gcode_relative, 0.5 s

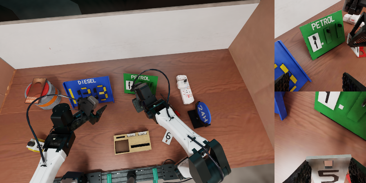R 363 -77 145, 54 24 -80, 41 -91 0, 43. L 327 109 239, 66 -66 -37, -72 -69 -7, 58. Camera 49 -50 878, 45 -3 -89, -10 -99 -2

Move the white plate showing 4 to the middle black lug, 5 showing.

T1 G91 G1 X25.6 Y-0.4 Z-11.7 A1.3 B-8.0 C-18.8 S32.5
T2 G91 G1 X-1.0 Y-1.4 Z-0.3 A0.2 B0.2 C-0.3 S58.2
